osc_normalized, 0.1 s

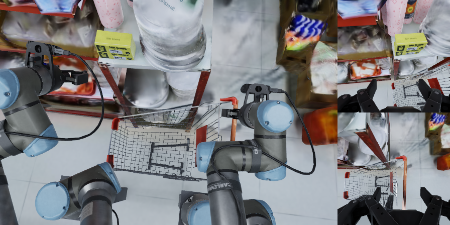R 364 -340 44, 31 1 -95, 2 -100 0, 88. L 400 230 180, 56 -6 -82, -9 -100 1, 88. Camera 88 -114 893, 28 3 -96, 12 -99 0

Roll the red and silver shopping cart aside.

[-0.001, -0.002, -0.020, -0.001, 0.010, 0.000, -1.00, 0.002, -0.004, -0.004, 0.000, 0.000, 0.000, -1.00]
